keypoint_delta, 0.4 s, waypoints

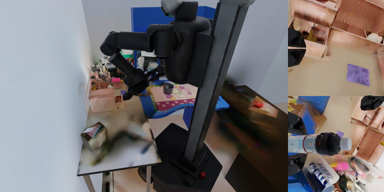R 34 676 1206, -81 58 3, -30 -47 83, 38. L -156 742 995, -61 76 21, 76 51 40, 0. Camera 795, 0 58 81, 100 0 0

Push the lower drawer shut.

R500500500489483531512518468 L457499491497499500497498500
